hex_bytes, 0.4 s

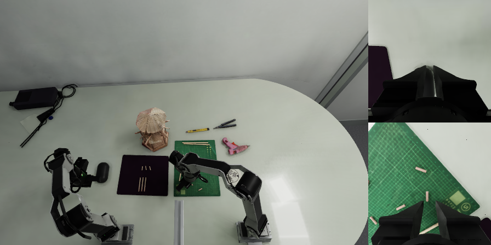R 7 985 319, 0 100 0, -69 0 -73, 20. L -454 919 287, 0 100 -1, -100 0 0, 12. Camera 1015, -2 83 56, 100 2 0

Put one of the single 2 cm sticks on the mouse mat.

7F77FD8928007FE808CDE800800800800800800DCF
